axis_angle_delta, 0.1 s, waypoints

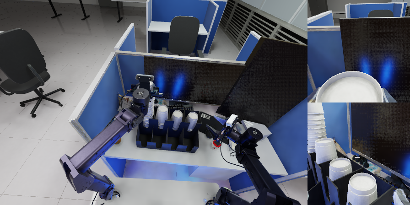R 337 -247 290, 65 76 -1, 76 -65 -2, 88. L 426 129 452, 100 -2 -2, -2 -100 -2, 63. Camera -83 69 869, 68 3 -74, 7 -100 3

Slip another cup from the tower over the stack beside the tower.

right position: 0.1 -0.1 -0.1; rotation: -0.38 -0.77 -0.51 0.4
left position: -1.0 -0.1 6.0; rotation: -0.98 -0.08 -0.16 0.5; gripper: 5.7
